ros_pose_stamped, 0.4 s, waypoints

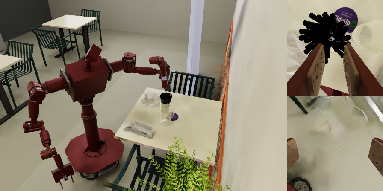R 473 -413 -217, 42 0 -91, -1 -100 -1, 74. L 473 536 281, 4 19 -98, 77 -63 -9, 18. Base. Head 44 49. Camera 1604 -522 1266, -67 49 -56, 59 81 0
right_pose: {position: {x: 0.4730, y: -0.4131, z: -0.2166}, orientation: {x: -0.977, y: 0.007, z: -0.212, w: 0.002}}
right_gripper: {position: 0.0740}
left_pose: {position: {x: 0.4734, y: 0.5359, z: 0.2810}, orientation: {x: -0.900, y: -0.424, z: -0.061, w: 0.078}}
left_gripper: {position: 0.0181}
base: {forward: 0.0000, left: 0.0000, turn_left: 0.000}
head: {pan: 0.772, tilt: 0.849}

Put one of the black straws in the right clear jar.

right_pose: {position: {x: 0.4730, y: -0.4131, z: -0.2166}, orientation: {x: -0.977, y: 0.007, z: -0.212, w: 0.001}}
left_pose: {position: {x: 0.4497, y: 0.4848, z: 0.2057}, orientation: {x: -0.921, y: -0.340, z: 0.071, w: 0.179}}
left_gripper: {position: 0.0176}
